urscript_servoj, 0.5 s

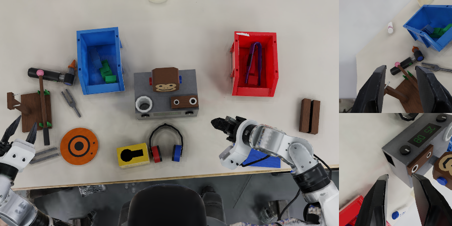R joints -34 -79 16 -15 -19 -37 46, 275 -129 119, 41 53 -74, 21 74 64, 25. L joints -12 34 60 -20 7 14 -73, 268 323 187, 95 -20 -25, -31 -73 -61, 33. Camera 89 -1 922, 26 0 -97, -2 -100 0
servoj([-0.5880, -1.3763, 0.2797, -0.2696, -0.3334, -0.6507, 0.7950]) # right
rq_move(179) # right
servoj([-0.2023, 0.6008, 1.0552, -0.3413, 0.1183, 0.2518, -1.2824]) # left
rq_move(153) # left

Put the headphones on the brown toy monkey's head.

servoj([-1.1639, -0.9153, 0.7885, -0.2463, -0.6256, -0.8674, 1.2496]) # right
rq_move(183) # right
servoj([-0.1533, 0.6193, 1.0694, -0.3341, 0.0781, 0.2522, -1.2491]) # left
rq_move(151) # left
